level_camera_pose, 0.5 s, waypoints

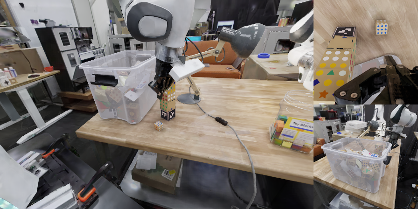R -1 251 516, -19 95 24, -72 3 -70, 0. Camera 425, -3 49 87, 100 5 0
R500563379481595524428503430000

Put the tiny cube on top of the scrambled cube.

R500574376481595524428503431052
